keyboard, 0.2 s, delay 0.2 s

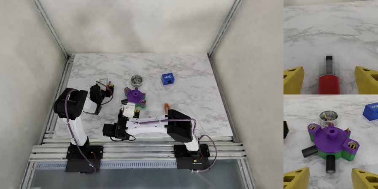R -53 801 370, 12 43 89, 99 0 -13, 51. L -229 890 601, 18 33 93, 98 0 -19, 60. Camera 943, 1 86 51, 100 -1 0

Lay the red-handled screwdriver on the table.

L> r17 s3
